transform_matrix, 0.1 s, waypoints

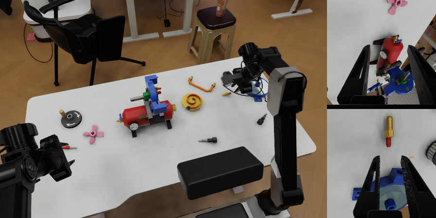R 463 -373 61, 25 8 -97, 97 -2 25, 26. L 273 315 199, 50 -17 -85, 86 16 48, 46. Camera -51 109 805, 55 -16 -82, -27 -96 0
right matrix: 0.000 0.969 0.247 0.463 0.996 -0.022 0.083 -0.373 0.086 0.246 -0.965 0.061; gripper: 0.026
left matrix: -0.058 0.861 0.505 0.273 0.973 0.163 -0.166 0.315 -0.225 0.481 -0.847 0.199; gripper: 0.046

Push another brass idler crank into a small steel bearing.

right matrix: 0.001 0.969 0.249 0.467 0.996 -0.023 0.084 -0.373 0.087 0.248 -0.965 0.046
left matrix: -0.058 0.863 0.503 0.273 0.972 0.163 -0.168 0.315 -0.227 0.479 -0.848 0.199
